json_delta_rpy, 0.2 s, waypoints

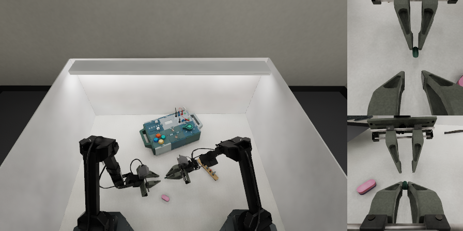R 262 32 55, -24 88 -41, 97 25 -2, 6. L 249 94 49, 27 -80 -54, -95 -32 0, 21. Camera -127 18 975, 67 -1 -74, -1 -100 1

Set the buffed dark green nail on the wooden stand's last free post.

{"right": {"position": {"x": -0.1, "y": 0.0, "z": 0.0}, "grip": 0.00}, "left": {"position": {"x": 1.6, "y": -11.8, "z": 0.2}, "rotation": {"roll": -0.6, "pitch": -0.5, "yaw": -2.7}, "grip": 0.29}}
